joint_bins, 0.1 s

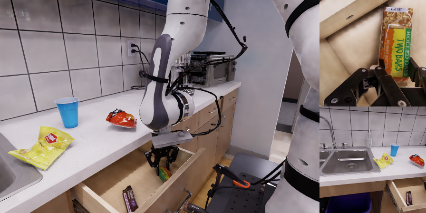R joints -15 35 2 -141 3 170 15, 411 -87 56, -9 6 -99, 54 84 0, 38. Camera 87 394 508, 55 -78 -31, -82 -58 0

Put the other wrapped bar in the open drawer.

128 128 128 128 129 128 128 0
